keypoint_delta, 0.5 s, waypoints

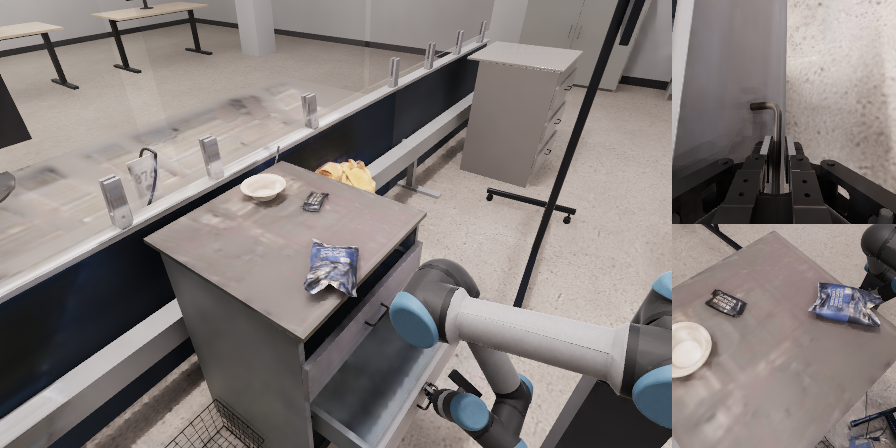R 272 1120 654, -8 81 58, 71 45 -53, 11. Camera 1511, -1 59 81, 100 2 0

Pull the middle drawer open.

R534501473501500500501500500
